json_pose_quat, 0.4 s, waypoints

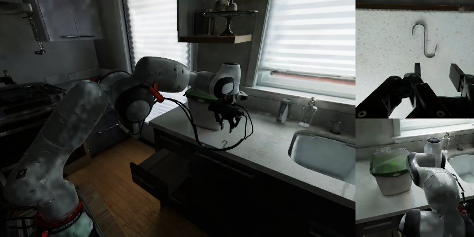R 757 -164 88, 10 1 -99, -15 99 0, 45. Camera 23 -579 557, 61 66 -45, 73 -69 -2
{"arm": {"position": [0.757, -0.164, 0.088], "rotation": [0.052, -0.075, 0.996, 0.002], "gripper": 0.045}}

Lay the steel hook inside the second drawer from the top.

{"arm": {"position": [0.755, -0.163, 0.006], "rotation": [-0.003, -0.077, 0.997, -0.001]}}
